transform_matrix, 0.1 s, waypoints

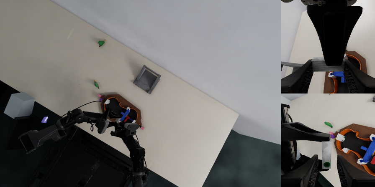R 253 -14 265, 27 76 -59, 33 -65 -68, 32. L 262 12 260, 28 -76 -59, -90 1 -43, 53. Camera 399 -84 1314, 7 5 -100, 50 -86 -1
right matrix: 0.906 0.326 0.270 0.253 0.009 -0.653 0.757 -0.014 0.424 -0.683 -0.595 0.265; gripper: 0.032
left matrix: -0.333 -0.902 0.276 0.262 -0.647 0.005 -0.763 0.012 0.686 -0.433 -0.585 0.260; gripper: 0.053

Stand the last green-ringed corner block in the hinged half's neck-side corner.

right matrix: 0.902 0.337 0.269 0.254 0.012 -0.644 0.765 -0.006 0.431 -0.687 -0.585 0.261; gripper: 0.033
left matrix: -0.327 -0.904 0.275 0.262 -0.647 0.002 -0.763 0.012 0.689 -0.428 -0.585 0.260; gripper: 0.011
